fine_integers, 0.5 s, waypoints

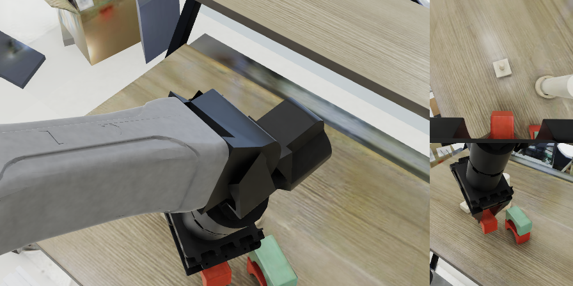R 208 5 63, 19 42 -89, 91 -42 -1, 26. Camera -18 -200 621, 49 42 -76, 65 -76 0
20842,480,6295,-23787,-15120,-5765,2636

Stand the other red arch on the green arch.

25181,-4515,13738,-23743,-15410,-6176,1911
